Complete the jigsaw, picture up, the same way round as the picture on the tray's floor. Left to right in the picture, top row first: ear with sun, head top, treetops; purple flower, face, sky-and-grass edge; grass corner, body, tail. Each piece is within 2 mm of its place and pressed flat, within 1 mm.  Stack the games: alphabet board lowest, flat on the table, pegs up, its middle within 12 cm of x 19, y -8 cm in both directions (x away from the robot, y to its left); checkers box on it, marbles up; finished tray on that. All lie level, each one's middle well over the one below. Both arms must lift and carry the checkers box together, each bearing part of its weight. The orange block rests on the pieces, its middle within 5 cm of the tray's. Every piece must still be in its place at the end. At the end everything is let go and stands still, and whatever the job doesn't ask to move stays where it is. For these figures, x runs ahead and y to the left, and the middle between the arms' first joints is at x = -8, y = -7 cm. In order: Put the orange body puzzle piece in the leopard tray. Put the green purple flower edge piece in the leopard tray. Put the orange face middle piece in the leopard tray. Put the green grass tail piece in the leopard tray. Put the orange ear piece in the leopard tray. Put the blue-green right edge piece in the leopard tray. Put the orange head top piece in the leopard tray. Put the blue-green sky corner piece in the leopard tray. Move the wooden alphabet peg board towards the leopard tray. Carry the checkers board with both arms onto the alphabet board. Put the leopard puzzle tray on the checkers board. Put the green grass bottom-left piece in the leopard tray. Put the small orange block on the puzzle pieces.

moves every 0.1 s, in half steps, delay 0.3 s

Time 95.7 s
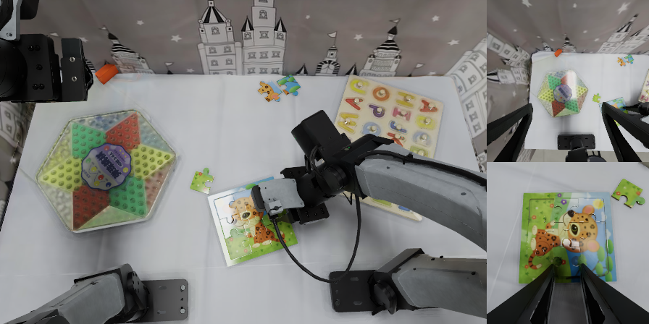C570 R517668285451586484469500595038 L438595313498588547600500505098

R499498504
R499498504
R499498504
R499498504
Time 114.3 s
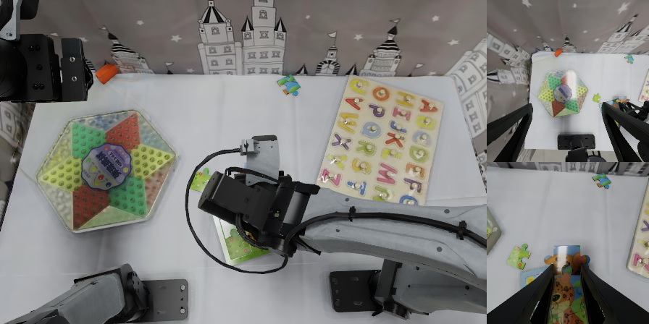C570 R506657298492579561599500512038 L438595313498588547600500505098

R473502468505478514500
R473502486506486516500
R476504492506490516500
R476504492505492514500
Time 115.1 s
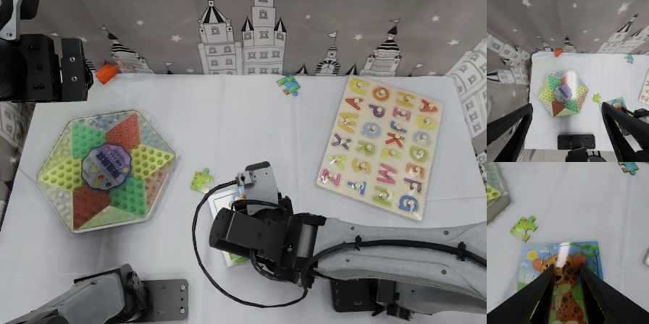C570 R505664290483579559596500528038 L438595313498588547600500505098

R482502494505494511500
R482502494503494510500
R482494494505494511500
R479486495505494511500
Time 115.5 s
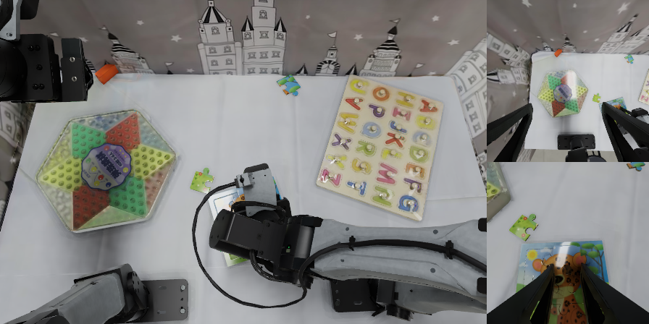C570 R505666290481578559596501529038 L438595313498588547600500505098

R481484496505494511500
R482484494503494510500
R484484496504494508500
R485486494504494508500
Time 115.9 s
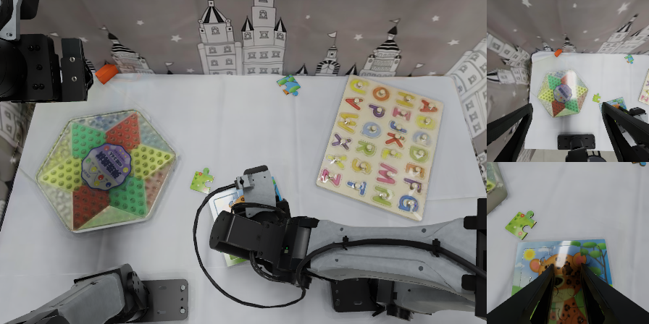C570 R505668290481578559596501529038 L438595313498588547600500505098

R486486495504494508500
R491486499503496507500
R494486501503498507500
R494490501
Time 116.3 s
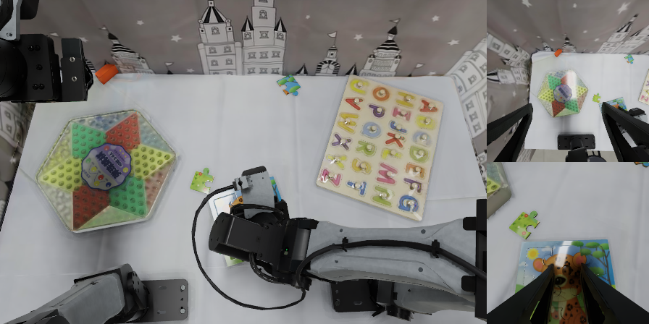C570 R503668289479578559595502530038 L438595313498588547600500505098

hold
hold
hold
hold
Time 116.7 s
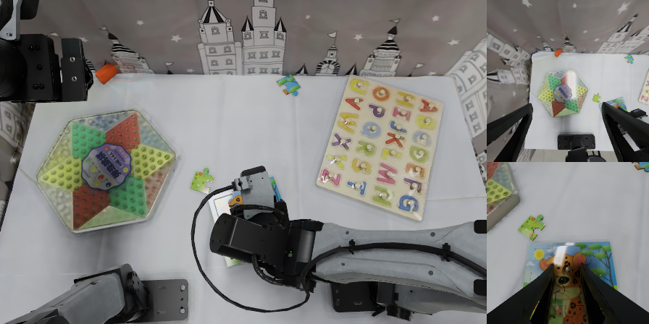C570 R502666289476576560595505532038 L438595313498588547600500505098

R503508500500500497500
R504512498499500494500
R507518497499498492500
R507518497499498492500
R506516499497500493500
R504512498
R503510500
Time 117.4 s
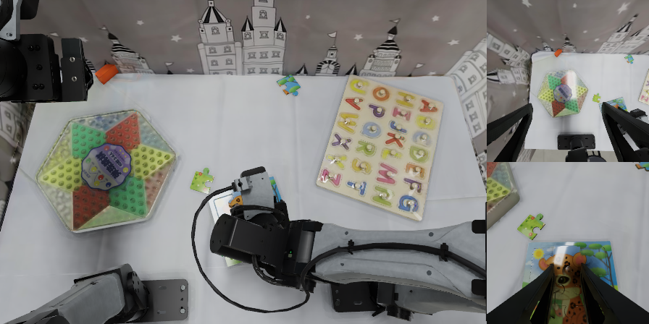C570 R503666289476577560595504532038 L438595313498588547600500505098

R503508500
R501508498
R501506498
hold
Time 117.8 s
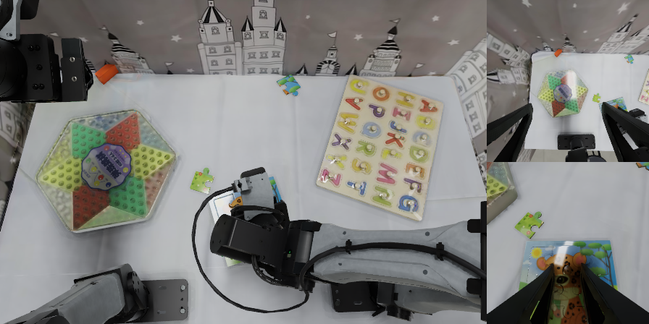C570 R503667289477577560595503532038 L438595313498588547600500505098

hold
hold
hold
hold
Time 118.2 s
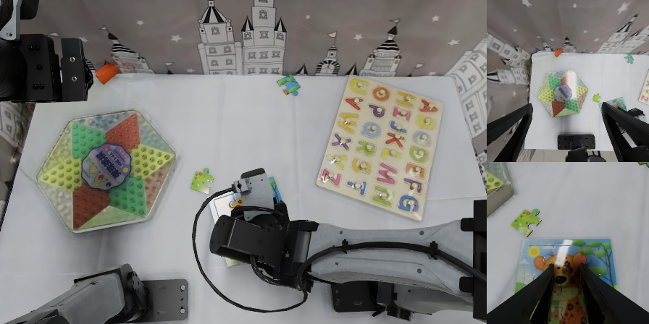C570 R503668289478578559595502532038 L438595313498588547600500505098

hold
R497498500
hold
hold
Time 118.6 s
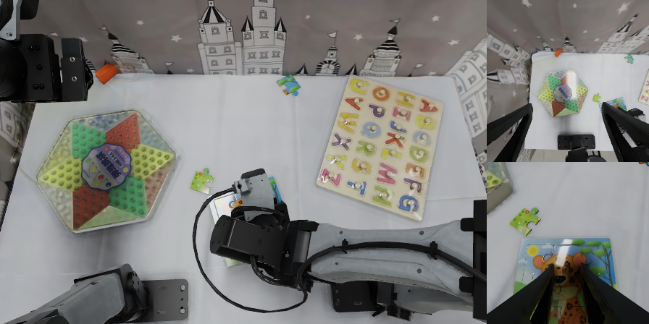C570 R504668289479578559595501532038 L438595313498588547600500505098

hold
R499500502
R499502504500502497500
R499502504
R499502504
R503500502
R506502502
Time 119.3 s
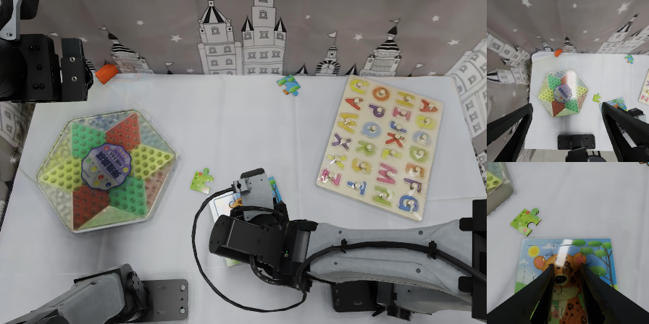C570 R503668289479578559595501532038 L438595313498588547600500505098

R505500504
R503500502
hold
hold
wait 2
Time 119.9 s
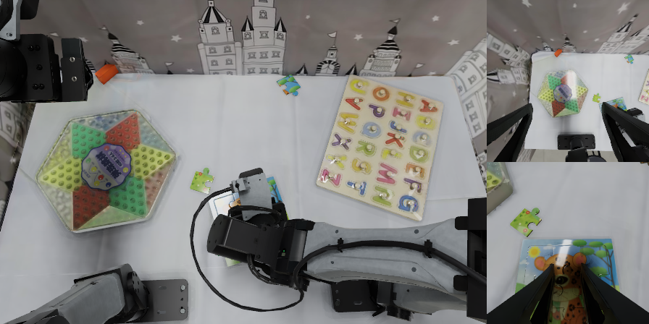C570 R503668289480578559595501532038 L438595313498588547600500505098

hold
hold
R500496503
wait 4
R499498502
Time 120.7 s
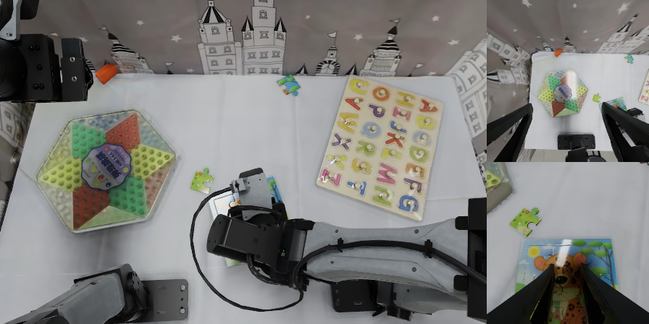C570 R503668289480579559595501532038 L438595313498588547600500505098

R499500502
hold
hold
hold
hold
hold
R499500502501500498500
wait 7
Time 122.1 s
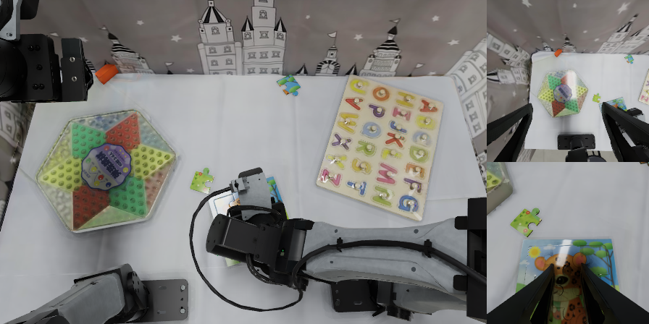C570 R503668289480579559595501532038 L438595313498588547600500505098

hold
hold
R501502498
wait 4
R500500500500500500514
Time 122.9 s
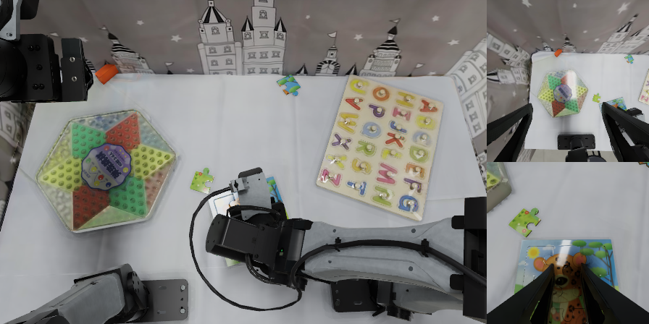C570 R503669289481578559595500531038 L438595313498588547600500505098

R500500500500500500514
R500500500500500500509
hold
hold
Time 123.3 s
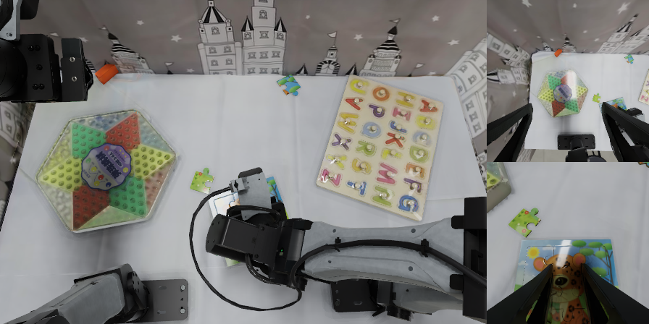C570 R503669289481578559595500531047 L438595313498588547600500505098

hold
R497490500500500503500
R493480503501500508500
R496456502504500518500
R498432499506500529500
R505426506507500525500
R518438513503500512500
R532466538501496498500
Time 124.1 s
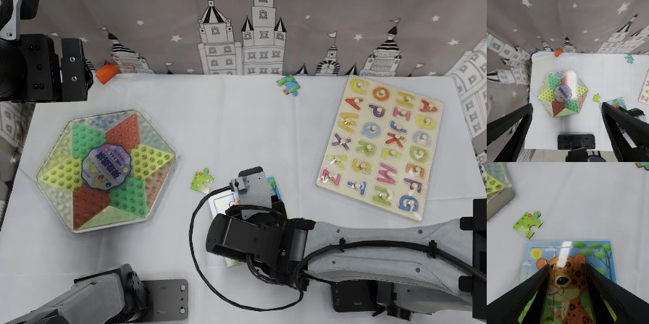C570 R502665289477577560595504531051 L438595313498588547600500505098

R537478561502494494500
R526484553501490496500
R515490551501484498500
R510494554501480498500
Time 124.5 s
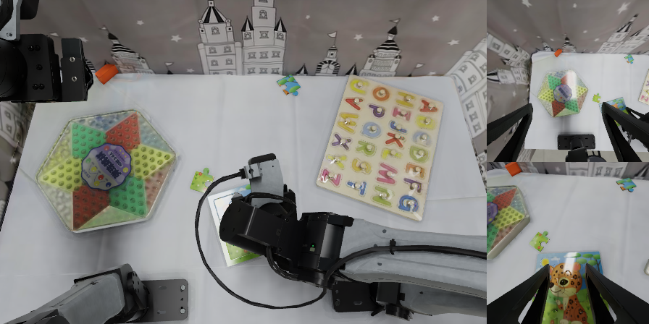C570 R505655294472572563595511529051 L438595313498588547600500505098

R514494569503480502500
R513494574503478502500
R507496572505476504500
R505498572504474501500
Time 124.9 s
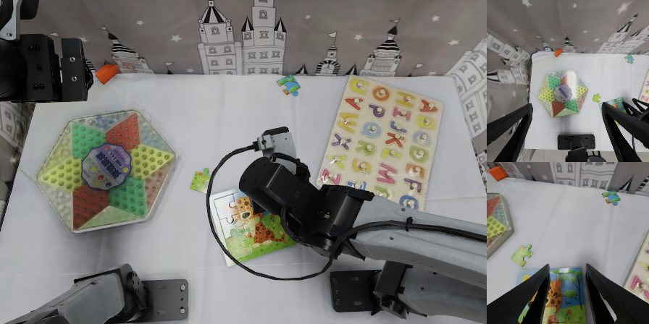C570 R511654305476573564596506529051 L438595313498588547600500505098

R499492576508474503500
R496484584508474506500
R494476587511474508500
R486476561511476508500
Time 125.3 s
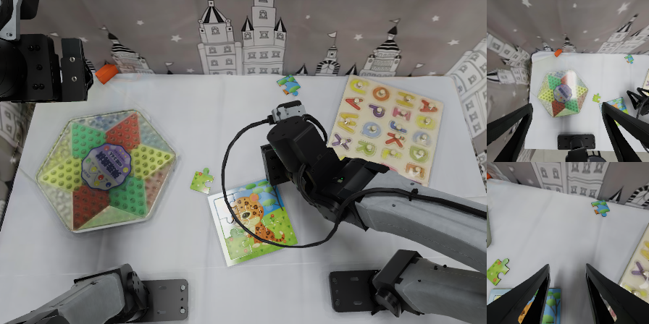C570 R518656317477574563595503531051 L438595313498588547600500505098

R488476558511476508500
R493480564511476508500
R504480584510480507500
R506480591513480507500
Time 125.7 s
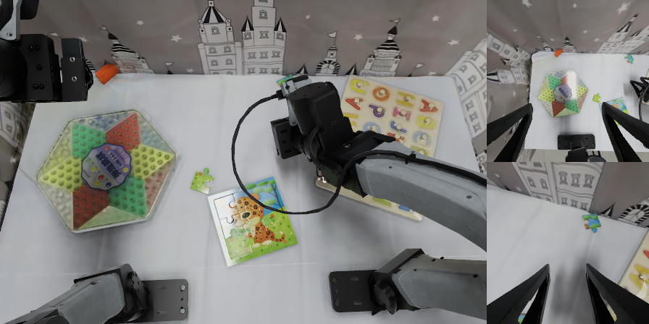C570 R522656329475574563593501536051 L438595313498588547600500505098

R502478590513478507500
R503480588513476507500
R505496582513478507500
R500506572513478507500
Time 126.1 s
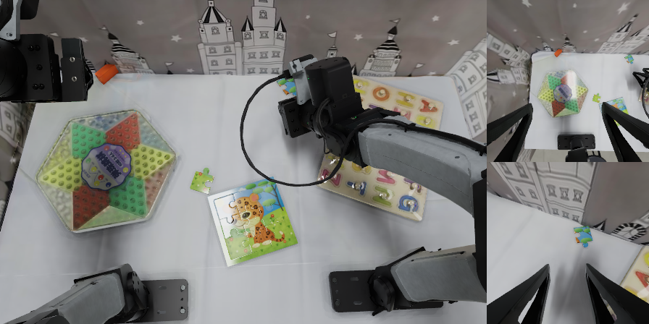C570 R526656341473573562592500539051 L438595313498588547600500505098

R495514558511480505500
R488502541510482507500
R485500531511484508500
R484502523511486508500
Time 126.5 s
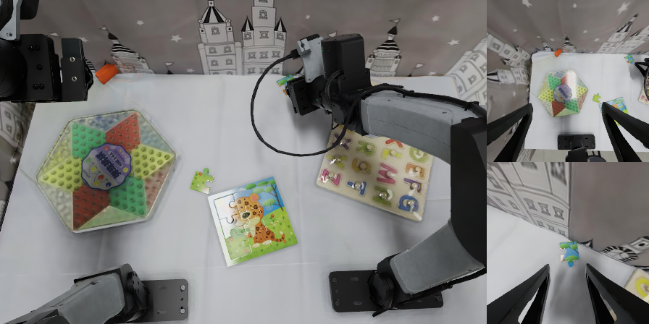C570 R530659354471573562590499543051 L438595313498588547600500505098

R484510518510488510500
R487512515509490509500
R488506513509492509500
R489500509507492507500
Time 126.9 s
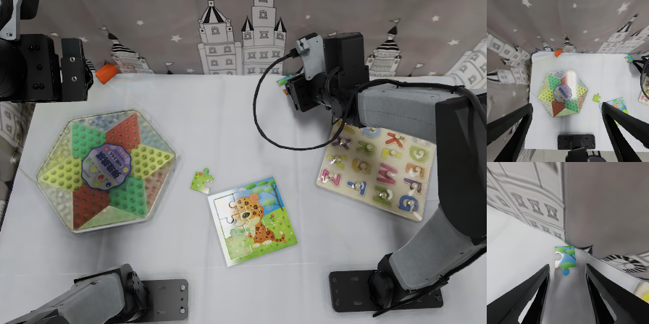C570 R530662357469572562588498547051 L438595313498588547600500505098

R488504506506492509500
R488508503506492509500
R489512502504492508500
R490514500504492508500
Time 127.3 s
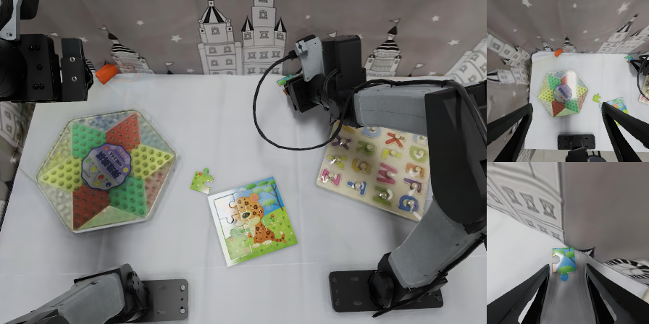C570 R530665359468571563588497547051 L438595313498588547600500505098

R491510496503492507500
R491506496503492507500
R490504493503492507500
R492502494503494507500
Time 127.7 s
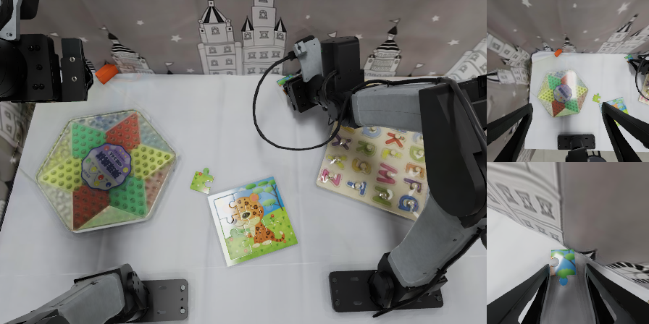C570 R530666360468570564588497548051 L438595313498588547600500505098

R490504493501494508500
R491504491500494507500
R492504494501494506500
R495500496501496506500
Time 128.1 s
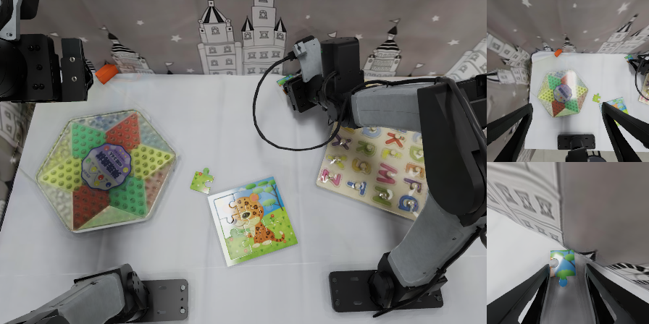C570 R530666360468570564588497548051 L438595313498588547600500505098

hold
hold
hold
hold
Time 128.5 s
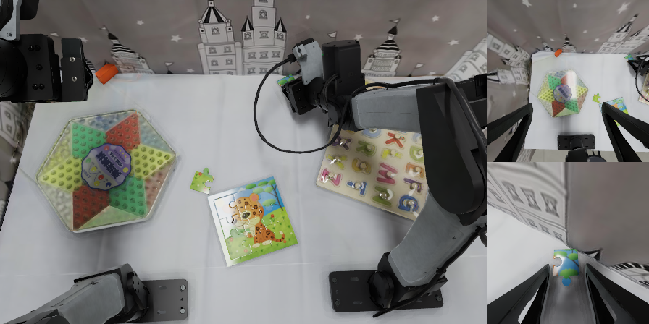C570 R529667359464569563587499550051 L438595313498588547600500505098

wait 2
R500508500
R500512500497500498500
R501516498
R501516498
R501514498497500498500
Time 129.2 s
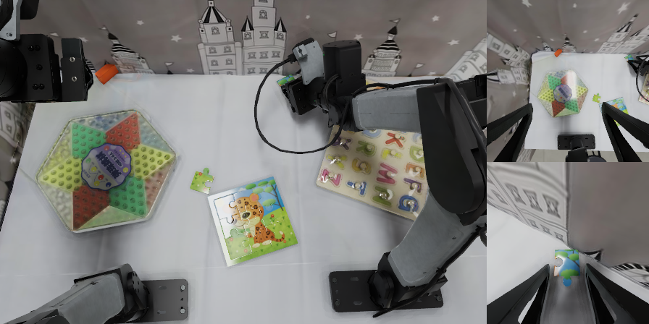C570 R529667359463568563586500550051 L438595313498588547600500505098

R501512498
R500508500
R500504500
hold
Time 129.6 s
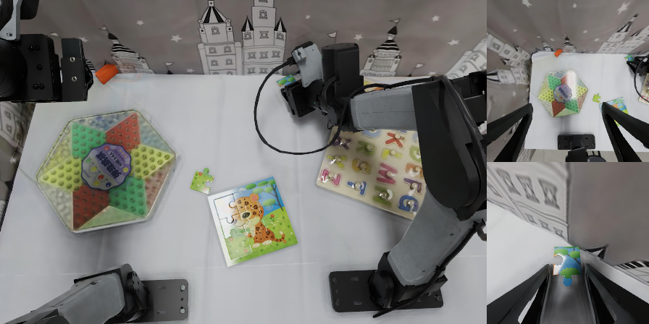C570 R529669359464569562586500550051 L438595313498588547600500505098

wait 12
R501502498498500499484
R501502498498500499484
R501504498497500500491
hold
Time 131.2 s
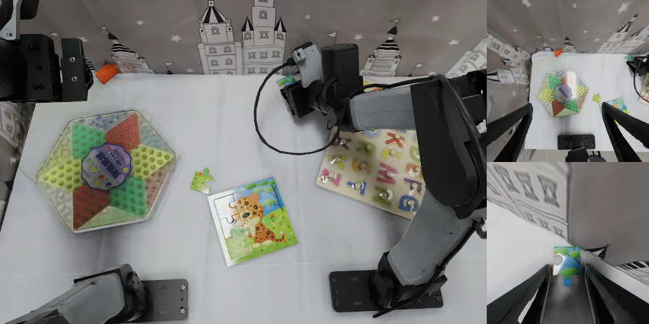C570 R529670359464569562586500550048 L438595313498588547600500505098

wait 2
R498484503503500500507
R497464508509500501500
R498448503513500502500
R500434500516500504500
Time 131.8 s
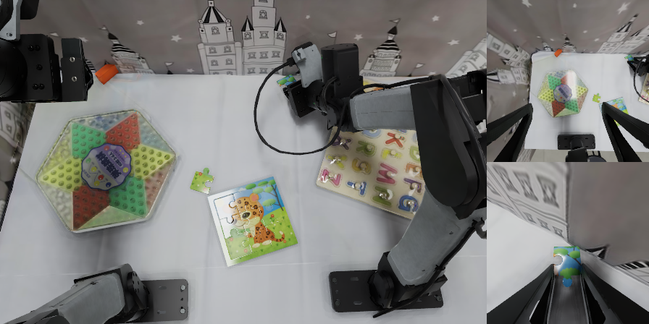C570 R529670359464569562586500550039 L438595313498588547600500505098

R499416494516500504500
R495402494516500504500
R485404472514502505500
R480418446509504504500
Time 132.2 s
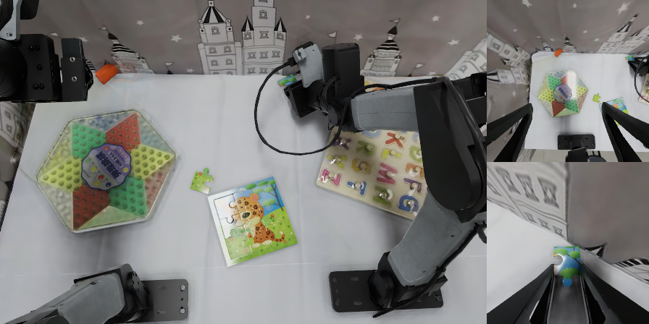C570 R529668358464570562587500550039 L438595313498588547600500505098

R479442448506504505500
R480460439504506505500
R482470436504510505500
R481472424505512506500
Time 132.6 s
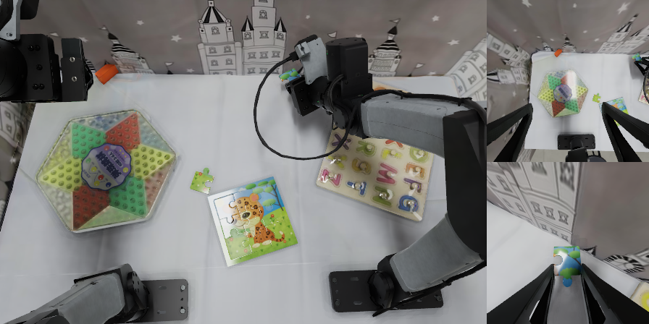C570 R528658353464567565587498550039 L438595313498588547600500505098

R476466424507512507500
R479464430509514509500
R482466433507516510500
R483470428507516510500
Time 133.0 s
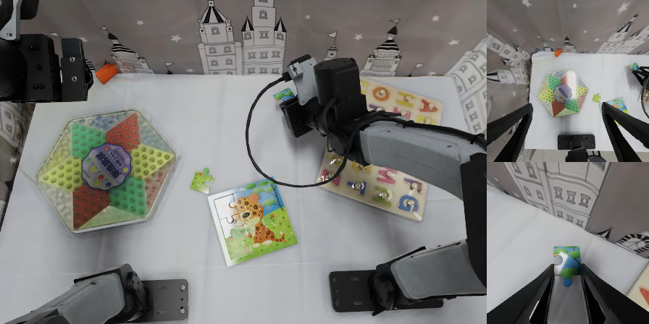C570 R524658340466570563587499549039 L438595313498588547600500505098

R484472427507518510500
R484474427506518509500
R487476426506520509500
R488478427505520511500
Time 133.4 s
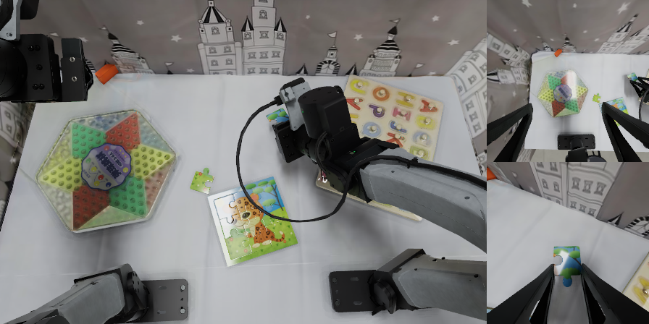C570 R520657327467570564589499546039 L438595313498588547600500505098

R493480428505522511500
R494482427505522511500
R494484427503524510500
R497488429503524510500
